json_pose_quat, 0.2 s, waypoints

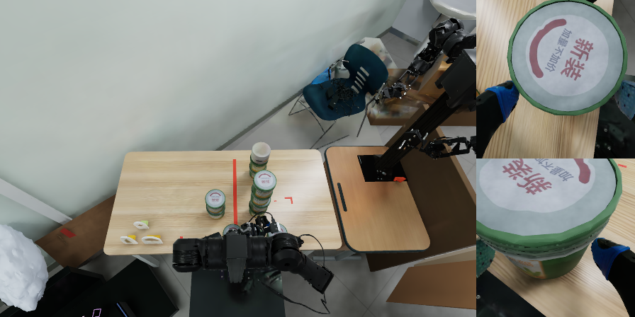R 135 -224 39, 75 50 -42, 55 -83 0, 85. L 150 -181 82, 10 -63 -77, -99 -15 0, 87. Camera -153 18 1322, 51 -3 -86, -3 -100 2
{"right": {"position": [0.135, -0.224, 0.039], "rotation": [0.156, -0.808, -0.244, -0.513], "gripper": 0.085}, "left": {"position": [0.150, -0.181, 0.082], "rotation": [0.221, 0.713, -0.613, 0.258], "gripper": 0.087}}

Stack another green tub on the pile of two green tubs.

{"right": {"position": [0.134, -0.224, 0.057], "rotation": [0.152, -0.806, -0.244, -0.518], "gripper": 0.061}, "left": {"position": [0.149, -0.182, 0.102], "rotation": [0.223, 0.715, -0.608, 0.263], "gripper": 0.066}}
